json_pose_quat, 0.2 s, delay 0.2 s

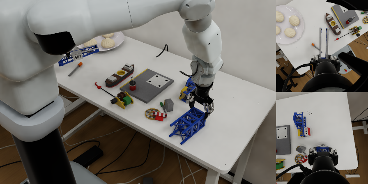R 487 -410 48, 14 6 -99, -14 -99 -8, 69. L 393 263 131, 0 -5 -100, -56 -83 4, 49. Camera -436 -816 919, 62 49 -61, 62 -79 0
{"right": {"position": [0.487, -0.410, 0.048], "rotation": [0.036, -0.995, 0.071, -0.066], "gripper": 0.069}, "left": {"position": [0.393, 0.263, 0.131], "rotation": [0.024, 0.957, -0.290, 0.005], "gripper": 0.049}}

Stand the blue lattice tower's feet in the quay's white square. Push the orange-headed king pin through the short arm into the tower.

{"right": {"position": [0.487, -0.411, 0.048], "gripper": 0.028}, "left": {"position": [0.431, 0.210, 0.134], "rotation": [-0.002, 0.796, -0.605, 0.039], "gripper": 0.005}}
